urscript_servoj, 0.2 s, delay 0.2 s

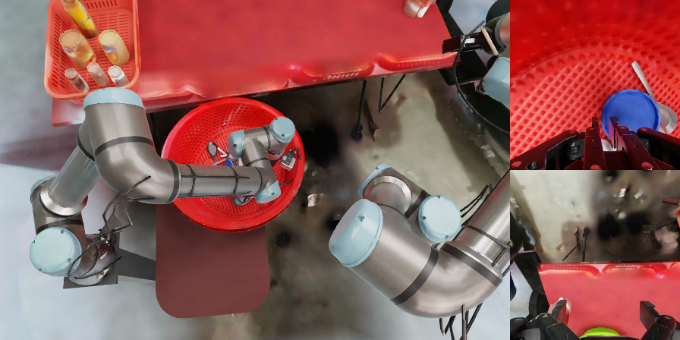R joints 45 -128 111 -94 -70 -42, 371 -549 422, 49 0 -87, -3 100 -1, 87. L joints 14 -46 92 -121 -90 -135, 276 -48 -91, -7 24 -97, -86 48 18, 17. Camera -151 -7 1116, 34 -2 -94, -9 -100 -1
servoj([0.7896, -2.2290, 1.9289, -1.6488, -1.2169, -0.7386]) # right
rq_move(1) # right
servoj([0.2475, -0.8103, 1.6027, -2.1130, -1.5781, -2.3643]) # left
rq_move(206) # left

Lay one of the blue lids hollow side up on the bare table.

servoj([0.2464, -0.7816, 1.6191, -2.1582, -1.5811, -2.3652]) # left
